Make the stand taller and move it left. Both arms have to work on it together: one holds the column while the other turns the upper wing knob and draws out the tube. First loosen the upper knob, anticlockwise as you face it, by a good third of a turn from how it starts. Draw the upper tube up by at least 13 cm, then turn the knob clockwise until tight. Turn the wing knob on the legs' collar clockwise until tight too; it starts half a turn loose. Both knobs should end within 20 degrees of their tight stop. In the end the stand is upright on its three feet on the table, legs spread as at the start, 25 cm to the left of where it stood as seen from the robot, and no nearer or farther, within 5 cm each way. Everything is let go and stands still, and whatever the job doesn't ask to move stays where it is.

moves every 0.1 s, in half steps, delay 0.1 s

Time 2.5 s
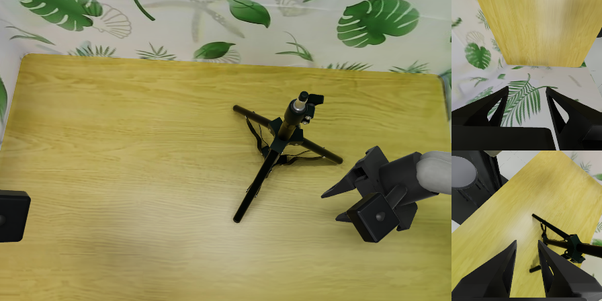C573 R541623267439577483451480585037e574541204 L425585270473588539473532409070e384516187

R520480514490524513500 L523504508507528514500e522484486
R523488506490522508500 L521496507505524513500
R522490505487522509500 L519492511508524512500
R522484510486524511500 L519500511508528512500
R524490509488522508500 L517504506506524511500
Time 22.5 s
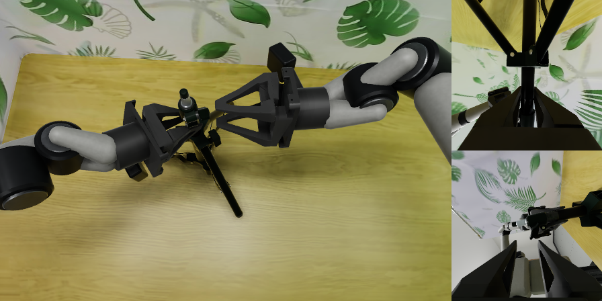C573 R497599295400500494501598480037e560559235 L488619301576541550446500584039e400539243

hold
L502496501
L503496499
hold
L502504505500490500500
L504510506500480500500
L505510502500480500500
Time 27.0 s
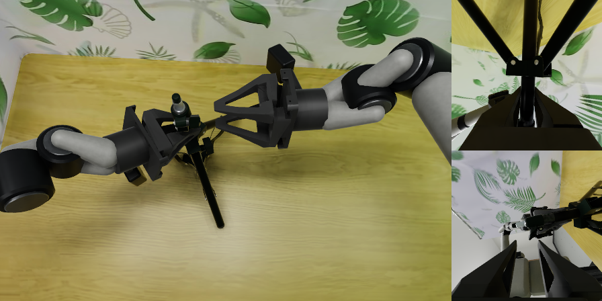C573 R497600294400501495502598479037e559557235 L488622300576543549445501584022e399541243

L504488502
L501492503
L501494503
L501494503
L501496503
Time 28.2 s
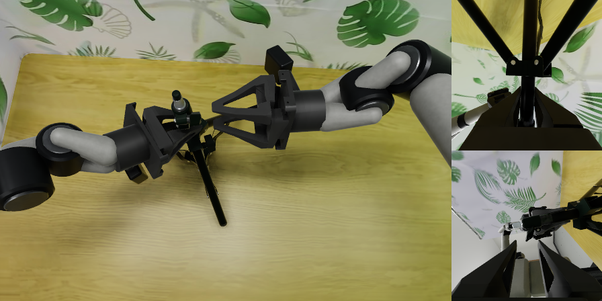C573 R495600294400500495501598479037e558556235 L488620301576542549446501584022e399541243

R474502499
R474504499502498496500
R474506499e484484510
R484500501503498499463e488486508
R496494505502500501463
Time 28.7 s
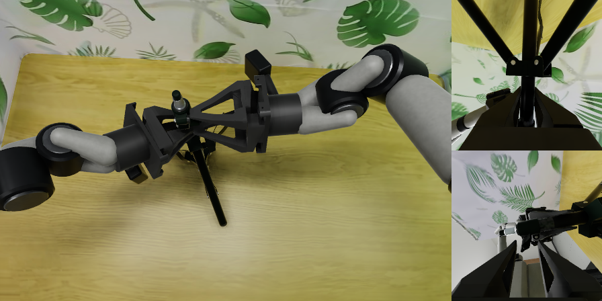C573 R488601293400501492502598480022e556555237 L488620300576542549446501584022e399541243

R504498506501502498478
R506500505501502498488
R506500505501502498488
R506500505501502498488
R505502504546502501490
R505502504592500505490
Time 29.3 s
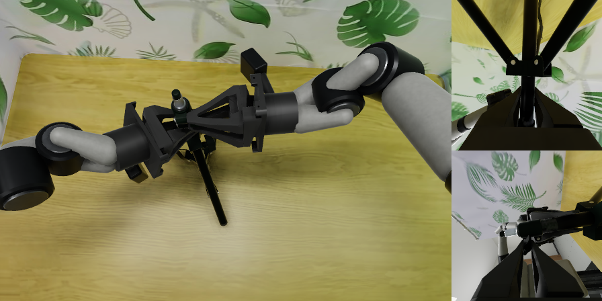C573 R487601294400502492503600494013e558554235 L488620302576542550445500584022e399541243

R511500501608500510490 L502502495
R512498497603500510490 L501504494
R510498498604500508490 L501504494
R509498500606500509490 L499504497
R507496499606500509490e523536473 L496506498
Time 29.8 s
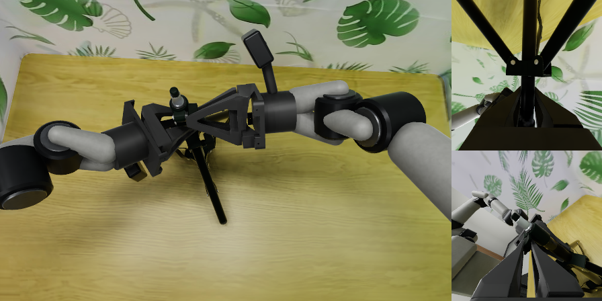C573 R487601293400502492495559580013e566556225 L488619301576541550445500584022e399541243

R505496498606500509490e519548482 L499506497
R504494500606500509490 L498504499
R500494500608500510490 L497504501
R497490501610498510490 L497502501
R494488504611498513490 L494502504500498500477
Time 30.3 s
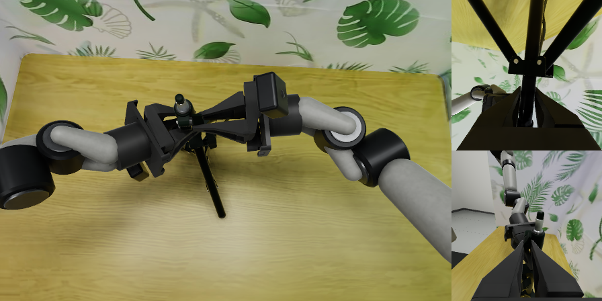C573 R489601293400501494494472596012e569566222 L489617302576540551446498584027e399540243

R500500500500500500490 L499510493496502500475
R500500500500500500490 L502510490496502500474
R500494500520498500490 L500500500500500500475
R498490504511500501490 L499498502500500500475
R498490504506500501490 L499498502500500500475
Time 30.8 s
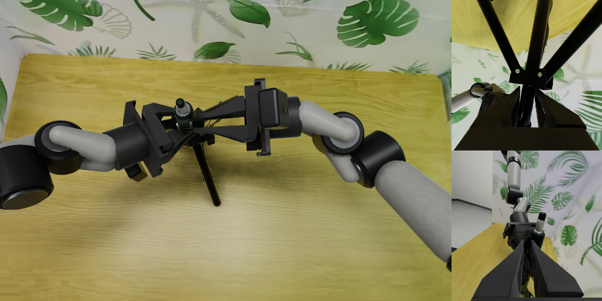C573 R489602292400502494493472596012e568568223 L488619301577542549446500584026e399540243

R498490504506500501490
R498490504506500501523
R498490504506500501523
R500490504505502502518
R502490510 L508500493
R503492508 L506500492
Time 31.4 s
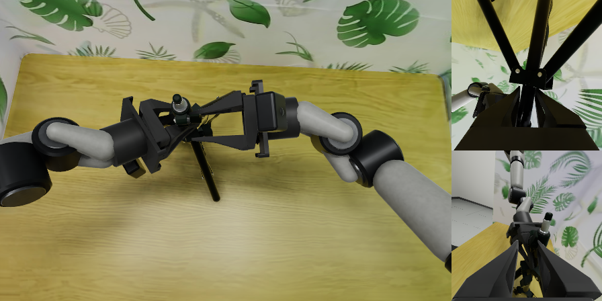C573 R488603291400503492492470595031e568568223 L487619303576541550445499584026e399540243

R503492508 L505500494
R503492508 L506500492
R507490510499502502500 L505500494
R511488509497502503500 L503500493
R514488508495502502500 L503502493
R516488509495502502500 L504504491
R516488509495504502500 L502504492
R517488512495504502500 L501506494
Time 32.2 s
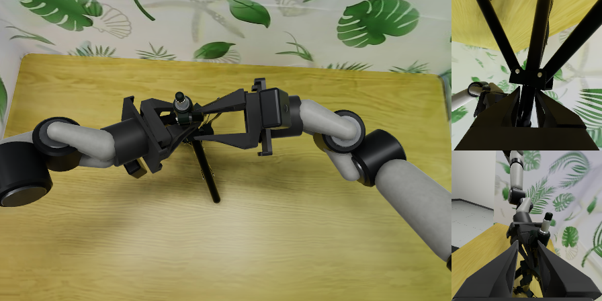C573 R490602291400502491491472596031e569568223 L488618302576541550445499584026e399540243

R515490511 L499508493
R517490510 L498508495
R521490512496504500500 L496508494
R523490513494504499500 L496510494
R522490514494504499500 L496510494
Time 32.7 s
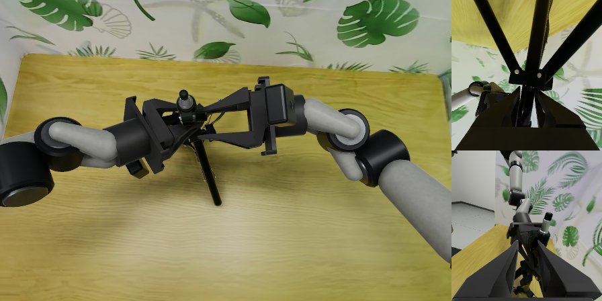C573 R491601291400501491491475596031e569567222 L489617302577540550446500584026e399540243

R524488515496506500500 L495510496
R524490515496506500500 L493510497
R526490516496506500500 L493512497
R524492515496506498500 L490512498
R522492514498506499500 L488514497
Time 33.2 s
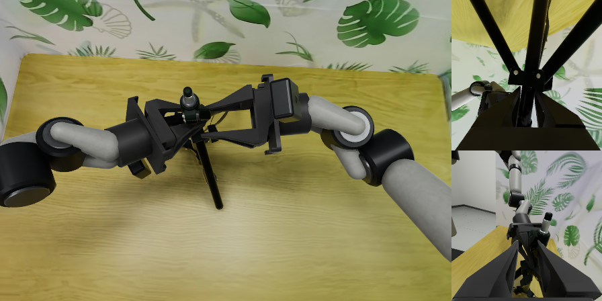C573 R492600292400500490491478597031e569567222 L490617302577540550446500584025e399540243

R520492514498506499500 L488514497
R520494514498506499500 L487514499
R519494515498506499500 L487514499
R519494515498506499500 L488514497
R519494515498506499500 L487514499
R519494515498506499500 L486514498
R519494515498506499500 L488514497
R519494515498506499500 L487516499
R519494515498506499500 L487514499
R518494515498506499500 L486514498
R518494515498506499500 L486514498
R514494513498506499500 L487514499
R510494511496506498500 L487514499
R508494510496508498500 L486514498
R505494509496508500500 L486514498
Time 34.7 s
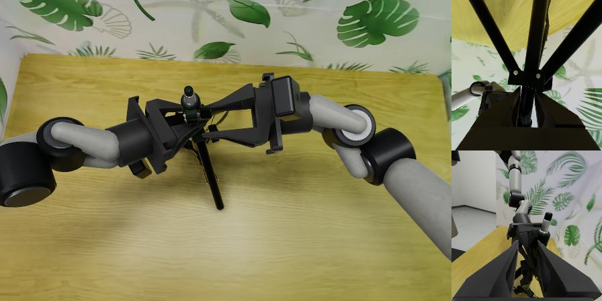C573 R492600292400500491491479597031e569566222 L490617302577539550446500584025e399540243

R501496507496506500500 L486516498
R498496505496504500500 L487516499
R497496503494502499500 L488514497
R497496503 L490514498
R497494503483502499500 L492510498
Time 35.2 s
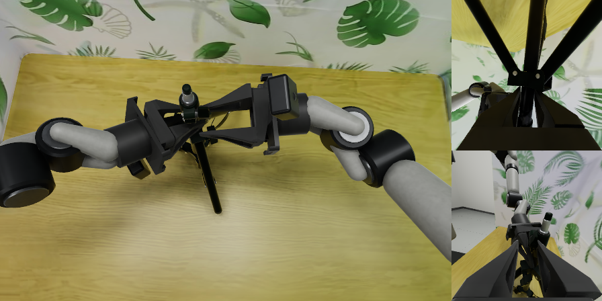C573 R491600292400501492492482598031e569565221 L490617301577540549446500584024e399540243

R497494503468502498500 L492510498
R500490500461502498500 L495506502
R502488496459500499500 L497502503
R499502484455496497500 L507482510506500496490
R497512479453494496500 L510482511506500496490
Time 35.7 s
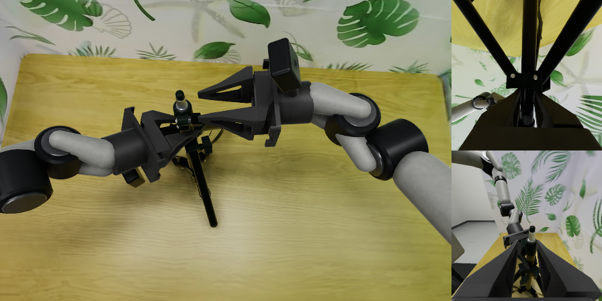C573 R492596296400500497497510599032e569560221 L487622299576544548446502584022e399541243

R497514477470494497500 L508484510
R496508480489494499500 L505486509
R495514478493494501500 L502492505
R497516479491494500500 L500494504
R496516480491494500500 L500496504
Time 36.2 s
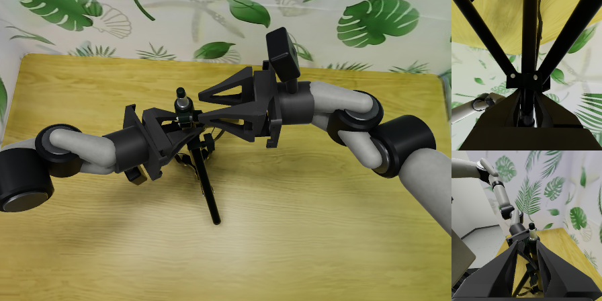C573 R492596296400501497497519598032e569558220 L488621300577542549446501584022e399541243

R494516480491494500500 L501496503
R498512486493496501500 L501496503
R498506490
R500504496
R499504497
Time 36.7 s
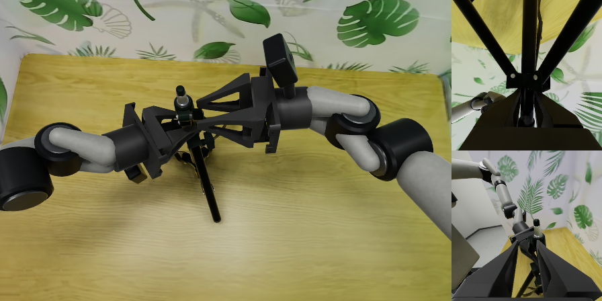C573 R491597293400501494495522597032e570558220 L488620300577542549446501584022e399541243

hold
hold
R500506500512500503500
R499508502526500505500
R501508503521500503500
R501508507519500502500
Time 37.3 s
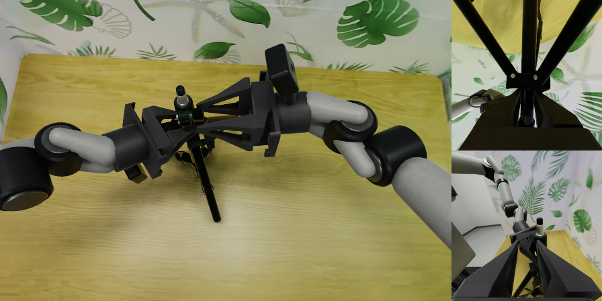C573 R491599292400498494494513599032e570561220 L488620300577542549446501584022e399541243

R500504509529500504500
R499506506521500503500
R498508505521500503500
R500506509529502504500
R499506506520502505500
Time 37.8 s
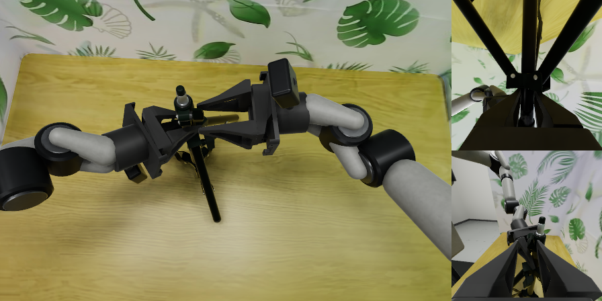C573 R491599293400496493493491599032e569565222 L488620301577542549446501584022e399541243

R498506504506500501467
R501500507504500500467
R500498504504500500482
R500498500503500499489
R500500500503500499489
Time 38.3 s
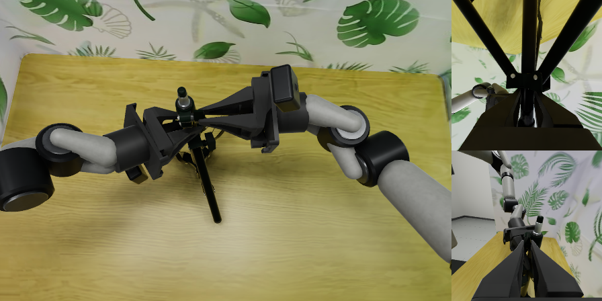C573 R491600294400495494494489599012e569568223 L489620300577541549447500585022e399541243

R499500502503500499489
R500500500534500502490
R498500499565502503490
R498502499573504505490 L498504499
R496504498572502506490 L496506498
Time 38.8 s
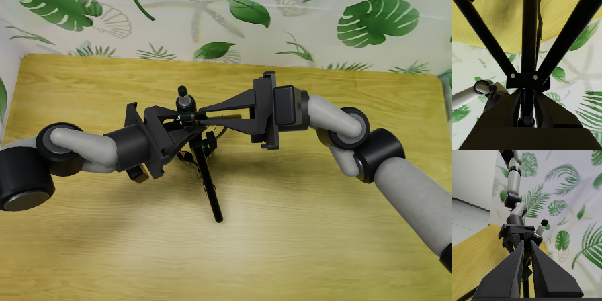C573 R492600294400496493496458591012e568571224 L489619300577541549447501585022e399541243

R496504498541500506490e492540507 L496504500
R496502500509500504490e498520499 L496504500
hold
hold
hold
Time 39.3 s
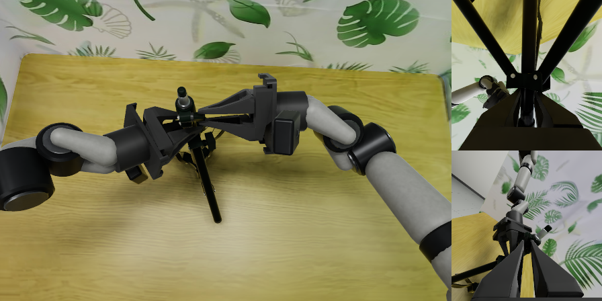C573 R491600294400495493497437578012e566578226 L489620300577542548447500585022e399541243

R500498500499500502522
R500498500500500500522
R500498500500500500518
hold
L503500497
L503500497
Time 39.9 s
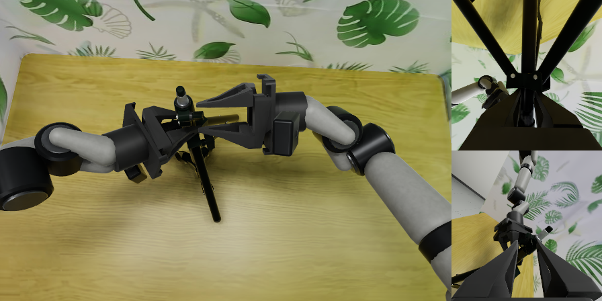C573 R491600294400495492497437578032e566576225 L488620300577542549446500584022e399541243

L503500497
R510492502489504491500
R518486504479506484500
R523482504483504484500
R514478508481504483500
R502480505472504479500
R501482503484502486500
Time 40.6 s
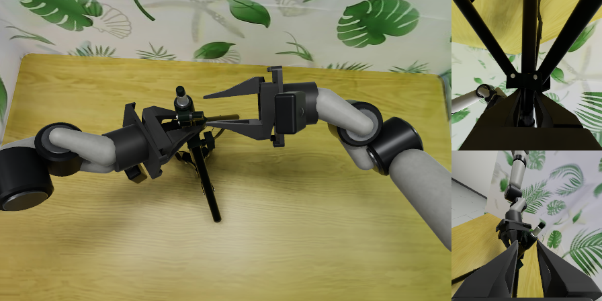C573 R493598295400507496493453588032e569568223 L488620300577542549446500584022e399541243

R504478506487502485500
R498482508476504480500
R498480505485504484500
R493476506487504485500
R489486506474504479500
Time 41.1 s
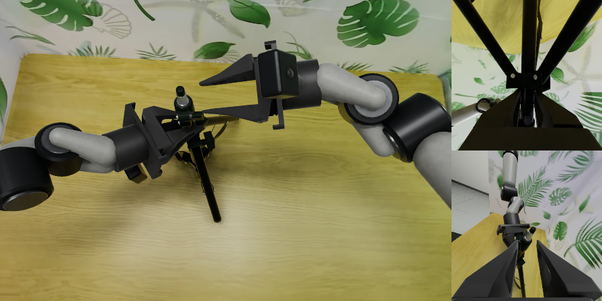C573 R493593298403523497491471595032e570556220 L488620300577541549446500584022e399541243

R486488502477504483500
R484488501487502490500
R486500498489502491500
R487504499491502491500
R485498500492500494500
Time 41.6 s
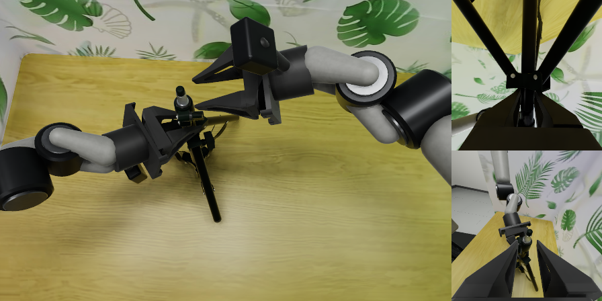C573 R490592298406534496491486599032e569551220 L488620300577541549446500584022e399541243

R485496500494500495500
R486500498494500495500
R486502498493500497500
R487500499493502497500
R487502499494502495500
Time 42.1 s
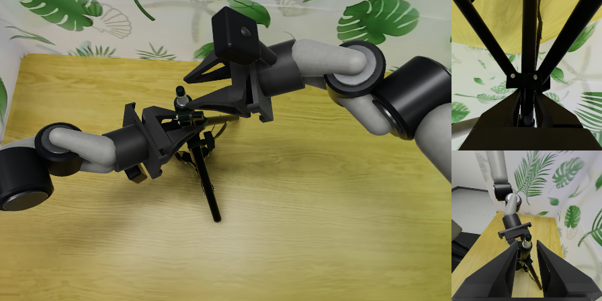C573 R488592299408538495492493599032e568550221 L488620300577541549446500584022e399541243

R486500498494500495500
R486500498494500495500
R486502498494500495500
R486500498494500495500
R486500498493502497500
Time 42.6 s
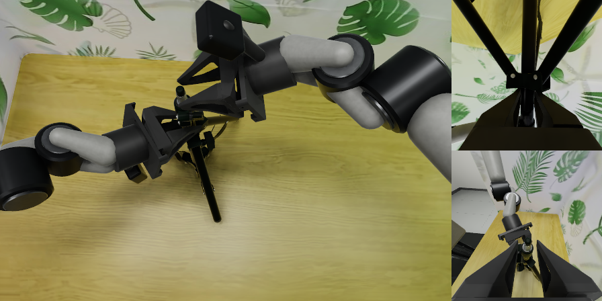C573 R486592299410542494492499600032e567548222 L488620300577541549446500584022e399541243

R490500498496500498467
R494500499498500499467
R496502498500500500482
R498502499500500500488
R498502499500500500488
